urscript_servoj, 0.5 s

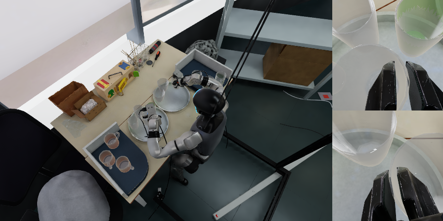R joints -50 -60 27 0 70 56 -16, 394 -204 98, 75 7 -66, 25 -95 19, 8. L joints -51 58 -26 -18 -92 63 31, 340 102 109, 66 -34 -67, -49 -87 -5, 10. Camera -148 498 1164, 34 -39 -85, -76 -65 0
servoj([-0.8712, -1.0506, 0.4667, 0.0083, 1.2205, 0.9760, -0.2804]) # right
rq_move(230) # right
servoj([-0.8957, 1.0153, -0.4619, -0.3227, -1.6089, 1.0925, 0.5492]) # left
rq_move(222) # left

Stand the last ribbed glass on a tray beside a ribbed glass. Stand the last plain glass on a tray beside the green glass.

servoj([-0.8475, -1.0330, 0.4780, 0.0195, 1.1866, 0.9281, -0.2642]) # right
rq_move(255) # right
servoj([-0.8475, 0.9886, -0.4993, -0.3330, -1.4660, 1.0291, 0.4757]) # left
rq_move(255) # left
